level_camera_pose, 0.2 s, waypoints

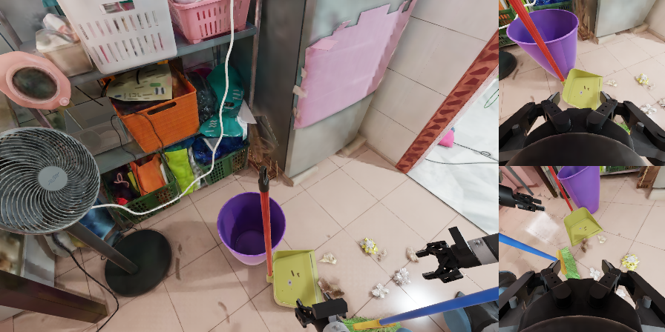R 596 876 246, -68 73 -3, 32 34 88, 85. L 197 897 145, -14 74 66, 98 2 19, 85. Camera 1205, -1 78 63, 100 1 0
R649719312432573497532534588085 L549724286486574566598502519085

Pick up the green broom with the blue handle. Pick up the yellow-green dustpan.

R644719304424563486507530595085 L541726290482563576597500523085
